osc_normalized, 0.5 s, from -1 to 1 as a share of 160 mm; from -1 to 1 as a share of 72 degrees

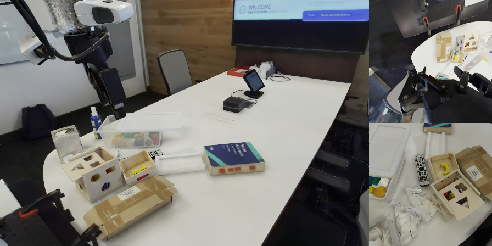R 320 -115 457, 15 -1 -99, 28 96 3, 88. Camera 81 -511 643, 69 57 -45, 63 -78 -3

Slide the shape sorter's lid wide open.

[0.125, 0.327, -0.230, 0.000, 0.023, 0.023, -0.60]
